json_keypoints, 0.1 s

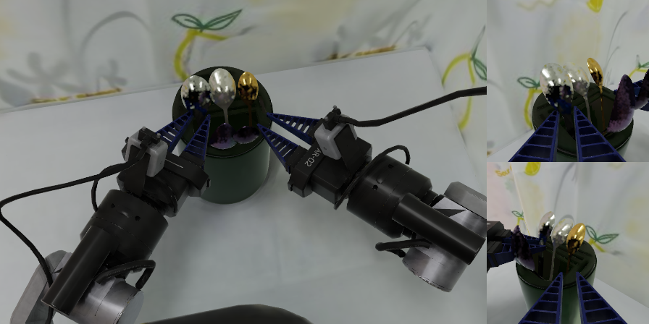R 429 -157 207, 75 65 -15, 66 -75 0, 20. L 454 -63 212, 78 -62 -7, -62 -79 0, 21. Camera 134 -59 878, 34 -7 -94, -19 -98 1
{"right": {"points": [340.0, -235.0, 224.6, 416.1, -141.8, 206.9, 442.6, -172.1, 207.0]}, "left": {"points": [359.6, 10.6, 220.5, 441.0, -79.5, 211.6, 466.4, -47.2, 211.6]}}

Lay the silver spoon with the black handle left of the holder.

{"right": {"points": [338.8, -236.3, 221.2, 415.4, -143.7, 202.1, 441.2, -173.4, 202.1]}, "left": {"points": [359.6, 10.5, 220.6, 447.6, -71.2, 211.6, 460.0, -55.4, 211.6]}}
